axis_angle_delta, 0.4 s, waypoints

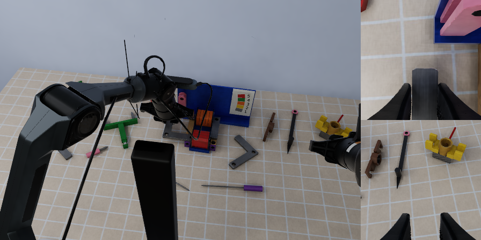R 286 -313 207, 72 -6 -69, -9 -100 0, 26. L 460 78 40, 38 -2 -93, -4 -100 1, 20. Camera -191 -49 766, 67 10 -74, 15 -99 0

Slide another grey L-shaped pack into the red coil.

right position: -0.1 0.0 -0.1; rotation: 0.25 0.31 -0.92 0.4; gripper: 2.5
left position: -0.2 -1.2 0.0; rotation: 0.03 0.83 0.56 0.5; gripper: 0.7
